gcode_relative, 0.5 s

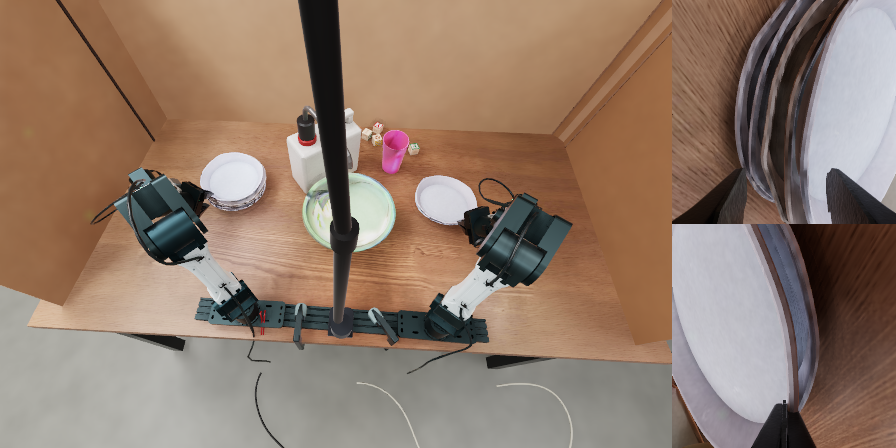R 318 -353 52, 57 32 -76, -70 -30 -65, 2. L 322 435 78, 63 -26 -73, 63 -37 68, 41. Camera -187 6 878, 49 3 -87, 7 -100 1

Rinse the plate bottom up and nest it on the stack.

T1 G91 G1 X-13.3 Y46.4 Z55.8 A3.1 B0.8 C0.3 S0.0
T2 G91 G1 X-34.9 Y-71.5 Z50.4 A3.0 B6.1 C4.0 S63.6
